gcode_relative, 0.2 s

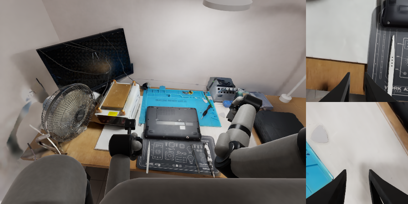R 537 -367 62, 34 -27 -90, -61 -79 0, 31. L 385 152 75, 44 1 -90, 0 -100 -1, 19. Base. Camera 65 59 690, 70 0 -72, 0 -100 0

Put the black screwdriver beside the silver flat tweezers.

T1 G91 G1 X0.0 Y0.0 Z0.0 A0.0 B0.0 C0.0 S31.7
T2 G91 G1 X0.0 Y0.0 Z0.0 A0.0 B0.0 C0.0 S20.1
M100 (base) 7.4 6.1 0.0
